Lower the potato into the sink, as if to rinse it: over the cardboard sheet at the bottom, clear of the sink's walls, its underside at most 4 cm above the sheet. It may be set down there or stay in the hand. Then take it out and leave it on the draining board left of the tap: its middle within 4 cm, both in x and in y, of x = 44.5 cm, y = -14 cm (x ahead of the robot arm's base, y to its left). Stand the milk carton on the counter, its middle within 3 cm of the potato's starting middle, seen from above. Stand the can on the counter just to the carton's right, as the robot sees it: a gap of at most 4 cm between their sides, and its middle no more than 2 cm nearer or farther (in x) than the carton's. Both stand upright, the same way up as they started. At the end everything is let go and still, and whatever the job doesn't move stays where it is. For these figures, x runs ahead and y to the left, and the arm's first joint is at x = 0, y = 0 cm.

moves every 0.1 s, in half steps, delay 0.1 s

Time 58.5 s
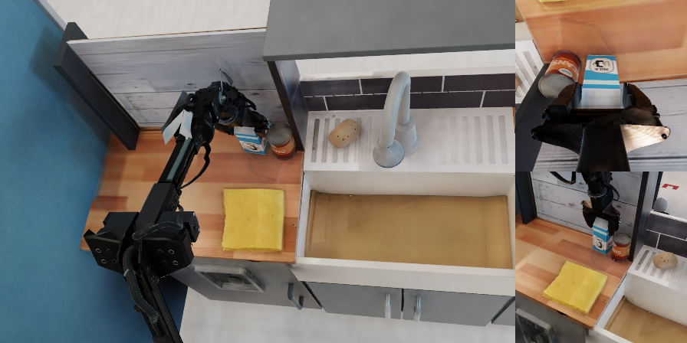C561 R449681359506596527403500524052

R486420469
R483420442
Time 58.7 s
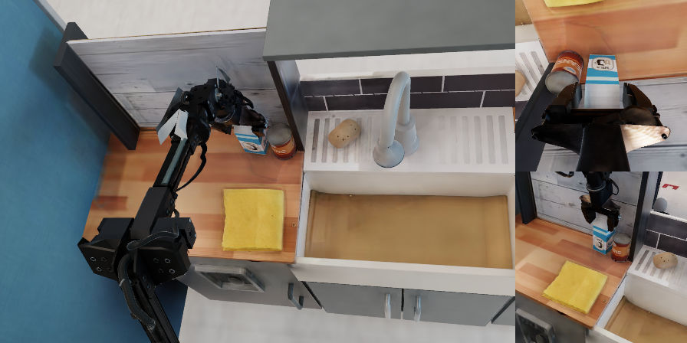C561 R449674356507596527403500524052

R484428417
R486448422
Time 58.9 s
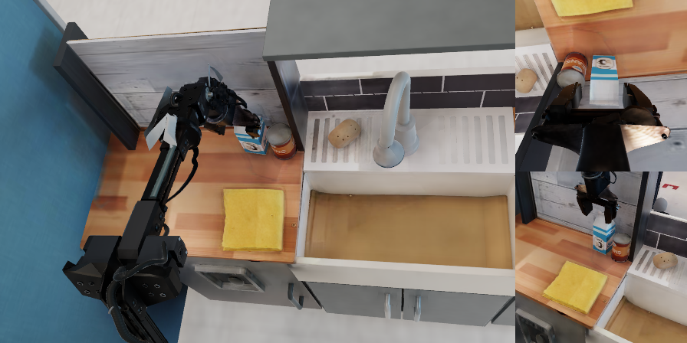C561 R448668349507596527403500524052

R489460443
R493482467
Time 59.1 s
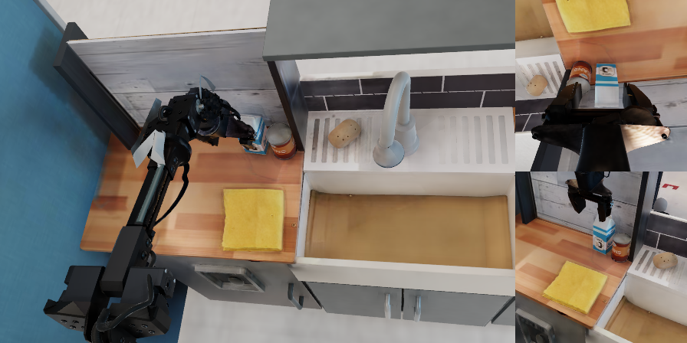C561 R447664343507596528403500524052

R494492487
R495498496
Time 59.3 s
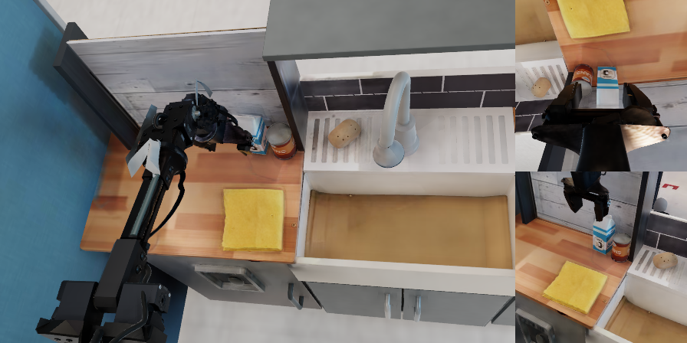C561 R447663342507596528403500524052

R495500496
R495500496
R495498496
R494498498
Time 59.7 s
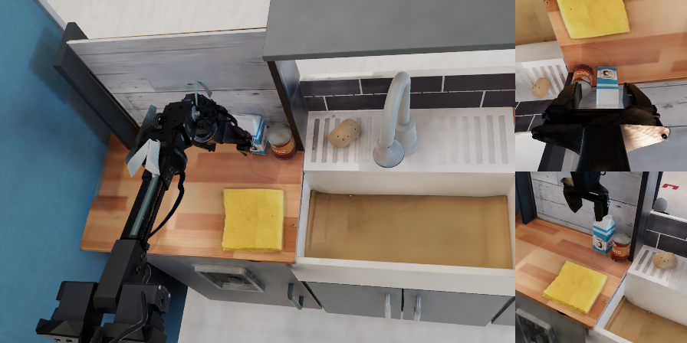C561 R447663342507596528403500524052

hold
hold
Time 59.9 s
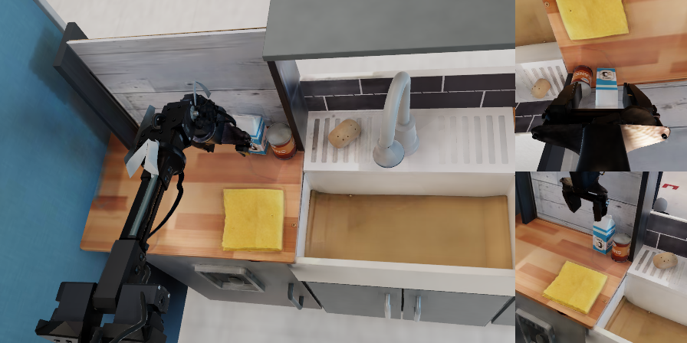C561 R447663341507596527403500524052

hold
hold
